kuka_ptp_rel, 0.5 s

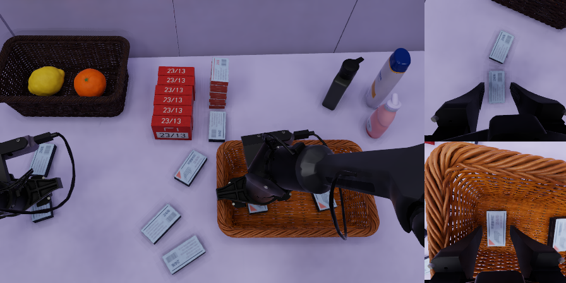R joints 42 110 -51 -18 29 47, 262 -109 29, 17 2 -98, 15 -99 1, 56. L joints 6 93 -22 -21 -1 7, 257 334 45, 35 7 -93, 31 -95 4, 54. Camera 32 -19 685, 47 -1 -88, -1 -100 0

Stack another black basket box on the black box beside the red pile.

R: PTP_REL {A1 -0.13, A2 0.52, A3 0.07, A4 -0.06, A5 -0.49, A6 -0.28}
R: GRIP(41.8)
L: GRIP(53.9)
